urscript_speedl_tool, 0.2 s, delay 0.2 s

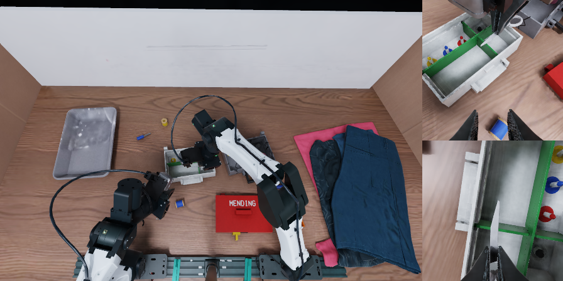R -27 785 294, -31 95 -10, -33 -1 94, 6. L -126 721 183, 47 66 59, 82 -8 -56, 21. Camera 876, 1 89 45, 100 -1 0

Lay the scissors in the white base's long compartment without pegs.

speedl(in_tool([0.093, 0.012, 0.073, -0.03, 0.00, 0.18]), a=5) # right
rq_move(255) # right
speedl(in_tool([0.000, 0.000, 0.000, 0.00, 0.00, 0.00]), a=5) # left
rq_move(196) # left
